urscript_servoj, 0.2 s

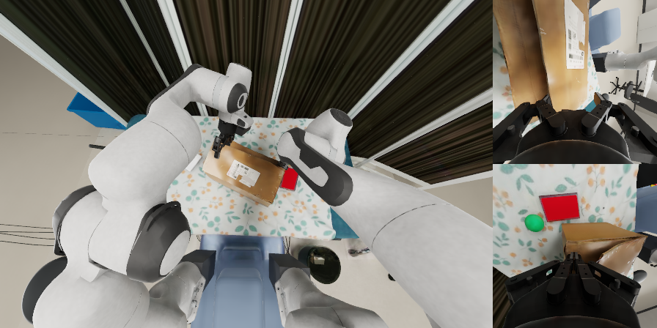R joints 3 3 1 -130 21 130 61, 512 -160 197, -4 28 -96, -90 40 15, 1. L joints -12 33 -8 -78 7 75 49, 534 104 236, -53 24 -81, -74 33 59, 85. Camera 249 -12 842, 36 1 -93, 5 -100 1
servoj([0.0598, 0.0449, 0.0182, -2.2662, 0.3668, 2.2617, 1.0600]) # right
rq_move(251) # right
servoj([-0.2090, 0.5837, -0.1365, -1.3619, 0.1300, 1.3129, 0.8571]) # left
rq_move(0) # left

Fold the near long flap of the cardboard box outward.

servoj([0.0604, 0.0532, 0.0189, -2.2697, 0.3689, 2.2727, 1.0567]) # right
rq_move(255) # right
servoj([-0.2022, 0.5030, -0.1389, -1.4126, 0.1188, 1.2841, 0.8626]) # left
